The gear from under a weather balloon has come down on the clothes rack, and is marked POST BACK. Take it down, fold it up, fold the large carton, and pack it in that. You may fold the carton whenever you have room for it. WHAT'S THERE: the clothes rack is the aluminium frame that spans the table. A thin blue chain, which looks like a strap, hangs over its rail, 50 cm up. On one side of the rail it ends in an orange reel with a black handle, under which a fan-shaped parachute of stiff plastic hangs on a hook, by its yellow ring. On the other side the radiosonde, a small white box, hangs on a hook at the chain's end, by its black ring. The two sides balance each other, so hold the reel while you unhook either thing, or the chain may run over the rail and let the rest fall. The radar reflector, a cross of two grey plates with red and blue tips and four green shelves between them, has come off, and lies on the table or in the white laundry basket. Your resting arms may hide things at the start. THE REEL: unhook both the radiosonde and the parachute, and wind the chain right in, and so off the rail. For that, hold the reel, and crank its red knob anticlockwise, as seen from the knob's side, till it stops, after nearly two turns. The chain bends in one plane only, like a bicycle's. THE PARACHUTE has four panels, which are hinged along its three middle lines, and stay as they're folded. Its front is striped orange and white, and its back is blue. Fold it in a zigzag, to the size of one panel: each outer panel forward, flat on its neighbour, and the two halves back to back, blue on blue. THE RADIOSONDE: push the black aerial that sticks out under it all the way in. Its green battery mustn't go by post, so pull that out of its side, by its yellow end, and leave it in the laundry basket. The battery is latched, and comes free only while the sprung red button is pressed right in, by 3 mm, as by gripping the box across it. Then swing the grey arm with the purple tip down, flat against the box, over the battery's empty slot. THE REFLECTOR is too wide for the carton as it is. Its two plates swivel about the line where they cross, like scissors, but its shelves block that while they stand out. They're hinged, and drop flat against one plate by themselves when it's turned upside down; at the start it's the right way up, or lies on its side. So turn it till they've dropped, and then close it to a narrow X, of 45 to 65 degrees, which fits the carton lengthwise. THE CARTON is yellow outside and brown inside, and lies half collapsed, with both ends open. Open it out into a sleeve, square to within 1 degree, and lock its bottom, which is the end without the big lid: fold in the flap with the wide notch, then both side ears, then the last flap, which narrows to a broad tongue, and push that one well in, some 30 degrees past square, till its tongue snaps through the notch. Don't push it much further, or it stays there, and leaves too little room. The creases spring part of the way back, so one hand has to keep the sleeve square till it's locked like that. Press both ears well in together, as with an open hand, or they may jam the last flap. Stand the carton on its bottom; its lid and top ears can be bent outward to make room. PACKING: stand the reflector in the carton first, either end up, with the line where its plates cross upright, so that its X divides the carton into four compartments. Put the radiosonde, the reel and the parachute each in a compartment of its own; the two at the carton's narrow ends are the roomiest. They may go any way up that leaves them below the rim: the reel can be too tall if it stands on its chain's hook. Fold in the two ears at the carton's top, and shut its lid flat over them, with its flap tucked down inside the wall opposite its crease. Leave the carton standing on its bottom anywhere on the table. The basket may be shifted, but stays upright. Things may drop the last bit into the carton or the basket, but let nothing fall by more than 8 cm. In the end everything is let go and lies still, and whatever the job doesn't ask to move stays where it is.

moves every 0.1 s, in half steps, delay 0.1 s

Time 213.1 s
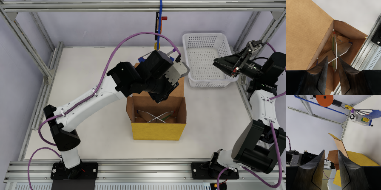C559 R570649382422500563521594526026 L523663350559574533549500413019

L504502500
L504502500
L504502500
L504502502
L504502502
L504502502
R483516516520494488528 L507470508499502472514
R467534533541486474528 L510436519498502447514
